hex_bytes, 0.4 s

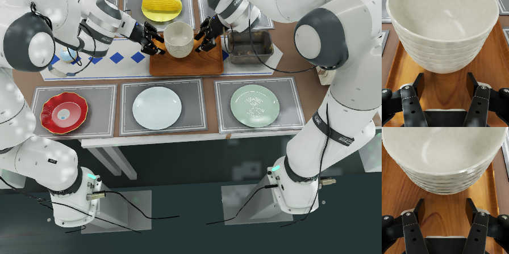R 26 882 774, -60 80 -3, -4 0 100, 60. L -117 883 764, 74 67 2, 4 -1 -100, 61. Camera 931, 0 91 41, 100 0 0

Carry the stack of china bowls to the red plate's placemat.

7F77FA8188008008004EE7E87FC8118008008004F0
